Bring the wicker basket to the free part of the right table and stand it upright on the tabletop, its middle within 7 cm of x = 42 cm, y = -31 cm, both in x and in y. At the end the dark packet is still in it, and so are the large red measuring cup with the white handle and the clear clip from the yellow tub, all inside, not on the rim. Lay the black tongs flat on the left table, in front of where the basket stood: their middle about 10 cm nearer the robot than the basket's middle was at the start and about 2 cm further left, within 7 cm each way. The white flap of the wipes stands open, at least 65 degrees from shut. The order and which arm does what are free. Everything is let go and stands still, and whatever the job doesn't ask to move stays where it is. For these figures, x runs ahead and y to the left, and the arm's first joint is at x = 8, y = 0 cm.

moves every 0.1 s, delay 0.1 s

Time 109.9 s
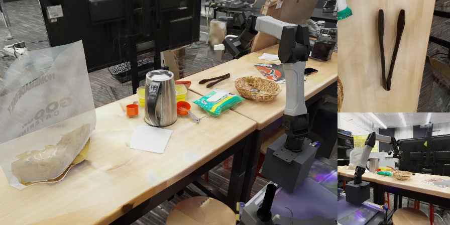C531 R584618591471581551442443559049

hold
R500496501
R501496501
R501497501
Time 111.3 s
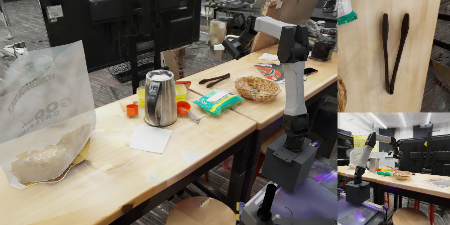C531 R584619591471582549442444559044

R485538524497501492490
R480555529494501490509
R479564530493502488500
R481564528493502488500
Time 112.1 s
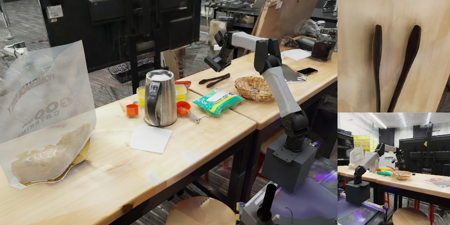C531 R568646609482588544433456560028

R499544508497502496500
R500540508499502498500
R501533506
R502530504499502498500
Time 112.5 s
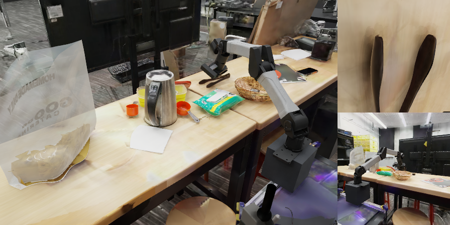C531 R567657612484589542432459561028

R503528501498502498500
R503525500498502498500
R503520500498502498500
R504519499498502498500
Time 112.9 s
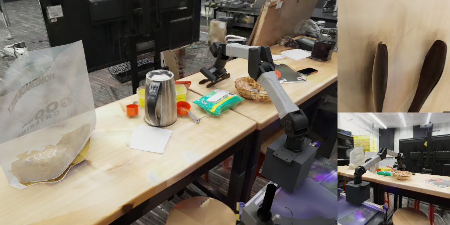C531 R566661612484589542432459561028

R504519498498502498500
R504517498498502498500
R504517497498502498500
R504516497498502498500
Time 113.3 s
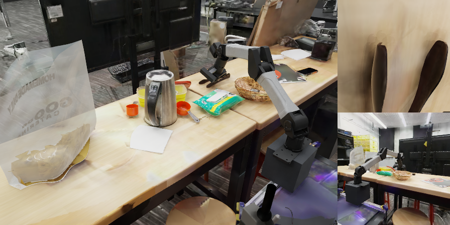C531 R566662613484589543432459561028

R504515497498501498500
R503510498
R501505500
R500502500
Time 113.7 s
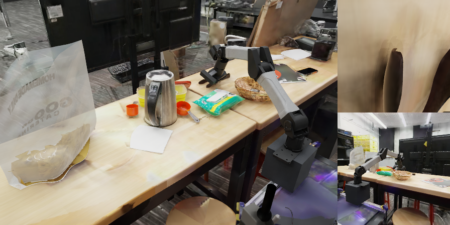C531 R567666612486590541432461563028

hold
hold
hold
hold
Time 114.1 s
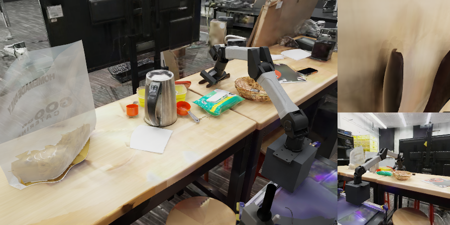C531 R567666612486590542432461563028

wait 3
R500499500499500500472
R500500500499500500472
R500499500500500500486
R500498500
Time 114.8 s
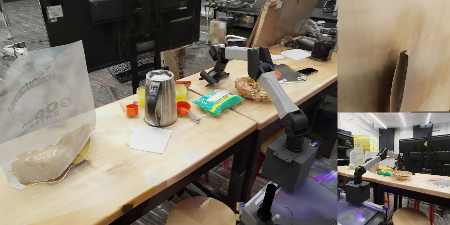C531 R567667612487590541432461563003

R500498500
R500498500
R500498500
R500498500
R500498500
R500498500
R500498500
R500498500
R500498500
R500498500
hold
R500498500
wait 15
R502483495
R504468490499500500498
R504440487503500501498
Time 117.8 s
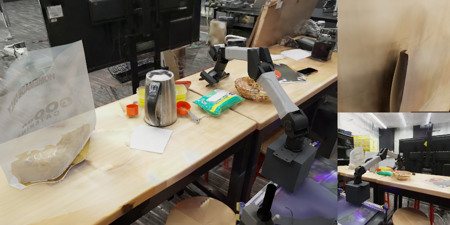C531 R568666611487591540432463563003

R503414489508500503498
R500405476512498505498
R499409461513497505498
R501441435507495503498
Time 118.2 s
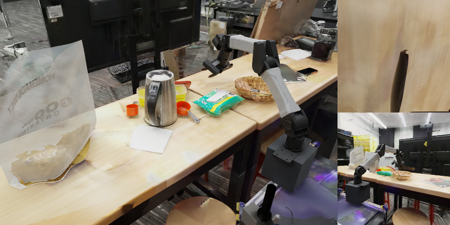C531 R570646604486589543432460562003

R500469425504493502498
R502491418500493500498
R504498418499494499498
R504494420501495500498
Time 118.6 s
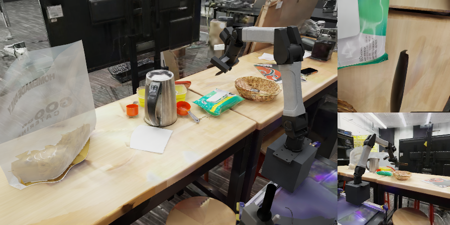C531 R572635575483590540427461557003

R505489420502495501498
R502488421503495501498
R499491421502494501498
R490498421500492500498
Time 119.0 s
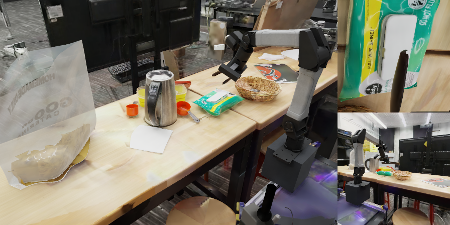C531 R573631546479590538422461549003

R484504421499490499498
R473508424500487499498
R466510427500485499498
R459512432501484500498
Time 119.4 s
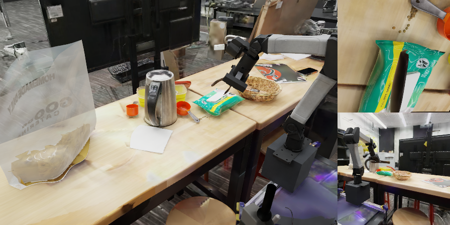C531 R564629518471590533414460533003

R454512435501483501498
R451512436501482501498
R447513437501481501498
R443512436501480502498
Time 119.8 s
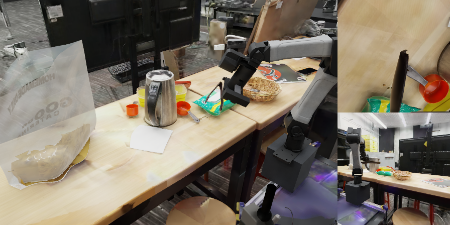C531 R550632493465591524408462509003

R439506436501480504498
R436503434501479506498
R435503433501479506498
R434507434501480505498
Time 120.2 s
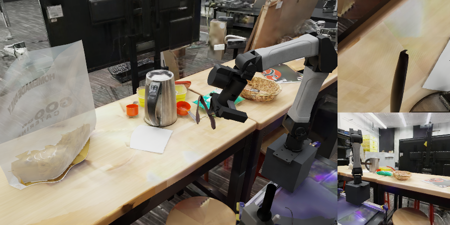C531 R534636469462592514408464484003

R433510436500480505498
R431514441500482504498
R430518444500484503498
R427524451499488502498
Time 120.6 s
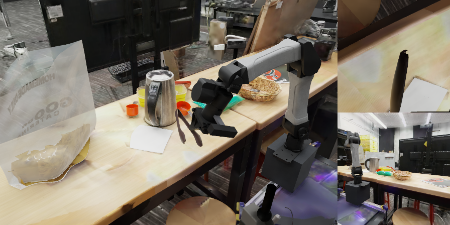C531 R515639448460591507413464465003

R426529456499491502498
R430534464499494502498
R435537469499495501498
R447540477500496501498
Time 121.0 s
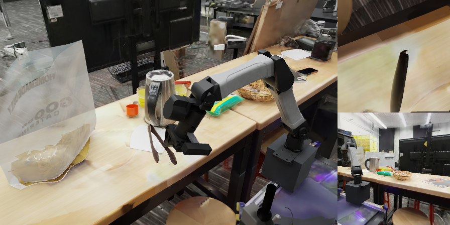C531 R492647435457590503417462459003

R457542482500497500498
R468543488
R472541490500498500498
R483536494
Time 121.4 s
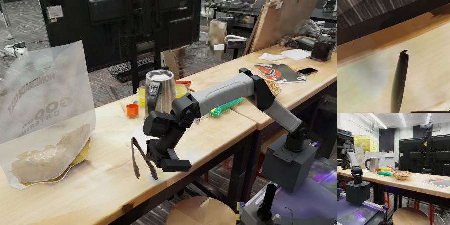C531 R478657429456590502418461458003

R492531497
R494521497
R494517497
R495514497
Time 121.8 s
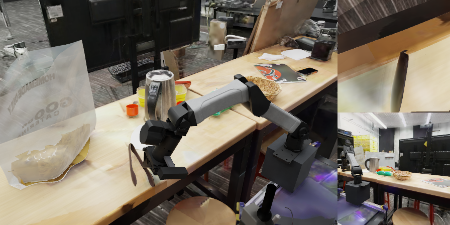C531 R476663428457590502418462457003

R495514497
R496515497
R497513498
R499512499
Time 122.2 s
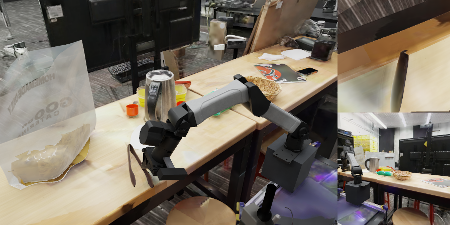C531 R475664428455589501419460457003

R500510499
R501505500
hold
hold
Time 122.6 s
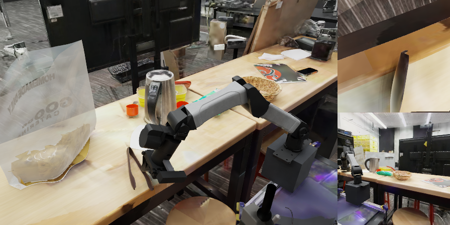C531 R475666428456590501419460456003

hold
R501501500500500499528
R501501500500501499528
R500501500500500499523
